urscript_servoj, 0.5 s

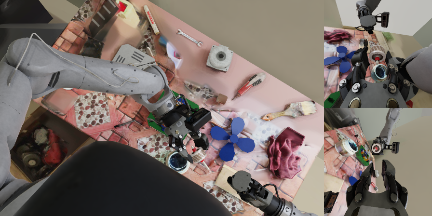R joints -46 -32 -5 -67 -89 39 -83, 253 -194 164, 1 99 11, 35 -10 93, 23. L joints 32 -64 7 -73 46 -50 21, 258 -72 167, -34 -92 -19, -91 28 32, 45. Camera 198 8 1078, 13 8 -99, 54 -84 0
servoj([-0.8090, -0.5521, -0.0796, -1.1627, -1.5501, 0.6752, -1.4533]) # right
rq_move(206) # right
servoj([0.5610, -1.1147, 0.1146, -1.2696, 0.7961, -0.8771, 0.3703]) # left
rq_move(160) # left

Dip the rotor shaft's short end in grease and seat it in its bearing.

servoj([-0.8448, -0.5695, -0.0480, -1.2285, -1.6179, 0.7164, -1.3585]) # right
rq_move(204) # right
servoj([0.5678, -1.2019, 0.1899, -1.0929, 0.9168, -0.9222, 0.6950]) # left
rq_move(255) # left
